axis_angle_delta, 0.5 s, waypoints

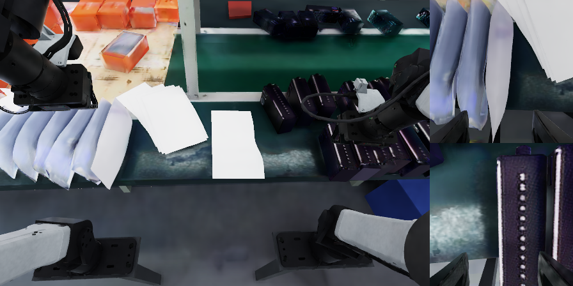R 224 -343 115, 32 0 -95, -10 -99 -4, 54. L 239 244 233, 42 3 -91, 5 -100 0, 49. Camera -83 -3 549, 57 -4 -82, -4 -100 2

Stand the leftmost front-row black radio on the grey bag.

right position: 0.5 -1.4 -1.2; rotation: -0.96 -0.27 0.00 2.0; gripper: 5.4
left position: 0.0 0.0 0.0; rotation: -0.40 0.46 -0.79 0.1; gripper: 5.0
